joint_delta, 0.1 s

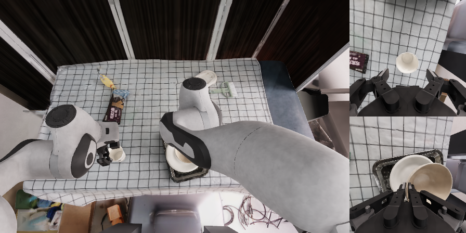R joints 16 14 6 -128 4 131 60, 459 -59 113, -20 0 -98, -98 -6 20, 6. L joints 0 -13 2 -156 1 143 33, 391 262 156, 0 0 -100, -97 -22 0, 85. Camera 226 -11 854, 41 1 -91, 2 -100 0

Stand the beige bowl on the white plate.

R506514500525492484524494 L500500500500500500500501
